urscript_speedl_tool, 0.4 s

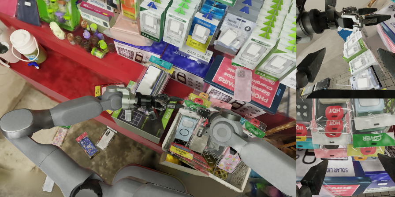R 277 889 242, 14 88 45, -96 0 28, 88. L 141 799 252, 99 -12 -10, 16 81 57, 88. Camera 1392, 0 95 32, 100 0 0

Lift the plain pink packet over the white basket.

speedl(in_tool([-0.097, -0.100, -0.021, -0.04, -0.26, -0.06]), a=5) # right
rq_move(0) # right
speedl(in_tool([0.000, 0.000, 0.000, 0.00, 0.00, 0.00]), a=5) # left
rq_move(0) # left
